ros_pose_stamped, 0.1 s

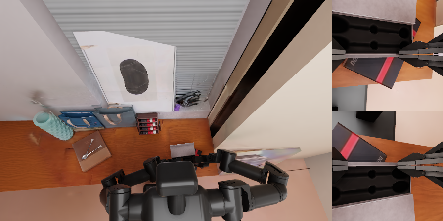R 223 -175 103, -3 54 -84, 100 6 0, 2. L 214 -41 97, 3 -52 -85, -100 -7 0, 2. Camera 52 33 1358, 45 -2 -90, -5 -100 -1
right_pose: {position: {x: 0.2229, y: -0.1746, z: 0.1026}, orientation: {x: -0.658, y: -0.699, z: -0.193, w: 0.203}}
right_gripper: {position: 0.0018}
left_pose: {position: {x: 0.2136, y: -0.0415, z: 0.0975}, orientation: {x: 0.703, y: -0.657, z: 0.199, w: 0.187}}
left_gripper: {position: 0.0018}

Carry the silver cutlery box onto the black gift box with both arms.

right_pose: {position: {x: 0.2174, y: -0.2144, z: 0.0965}, orientation: {x: -0.682, y: -0.678, z: -0.197, w: 0.192}}
right_gripper: {position: 0.0000}
left_pose: {position: {x: 0.2190, y: -0.0811, z: 0.0954}, orientation: {x: 0.680, y: -0.681, z: 0.194, w: 0.190}}
left_gripper: {position: 0.0000}
